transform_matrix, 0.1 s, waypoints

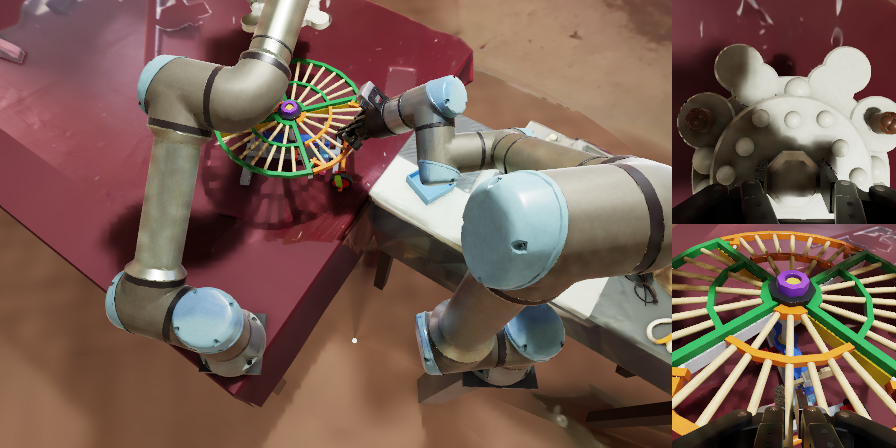R 465 56 198, 32 64 -70, 91 -40 5, 11. L 874 227 293, 20 2 -98, 9 -100 -1, 44. Camera -198 44 975, 47 3 -88, 3 -100 -1
right matrix: 0.247 0.915 0.320 0.465 0.656 -0.401 0.640 0.056 0.714 0.052 -0.699 0.198; gripper: 0.011
left matrix: 0.976 0.095 0.195 0.874 0.092 -0.995 0.024 0.227 0.196 -0.006 -0.980 0.293; gripper: 0.044

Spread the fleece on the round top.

right matrix: 0.246 0.915 0.319 0.465 0.657 -0.400 0.639 0.056 0.713 0.053 -0.700 0.198
left matrix: 0.976 0.095 0.195 0.864 0.093 -0.995 0.021 0.219 0.196 -0.003 -0.981 0.301; gripper: 0.005
